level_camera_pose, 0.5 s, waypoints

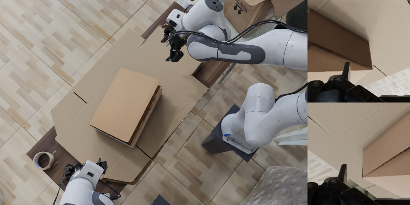R 49 1074 502, -44 89 -9, 22 1 -98, 88. L -258 1076 25, -10 89 44, -99 -3 -17, 88. Camera 1375, 0 97 24, 100 0 0
R512769375456589491522501402088 L435769256490589544401497483088

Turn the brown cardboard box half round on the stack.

R494784377471591470573501432088 L437786270510591541403499526088
